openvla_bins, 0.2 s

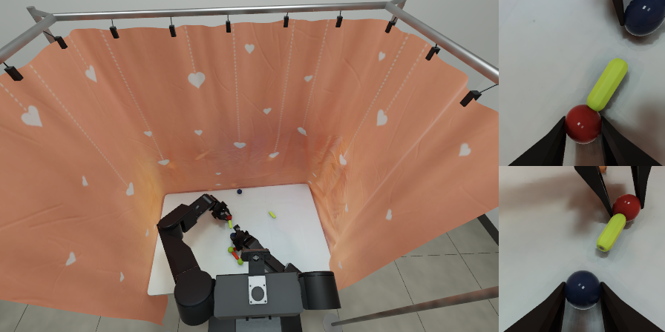R -89 405 1248, -61 -3 79, 71 -47 52, 33. L -128 313 1324, 61 64 47, -66 74 -15, 33. Camera 1252, -1 -63 -78

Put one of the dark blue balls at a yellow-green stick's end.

126 126 131 128 128 128 59 128 128 128 128 128 128 66
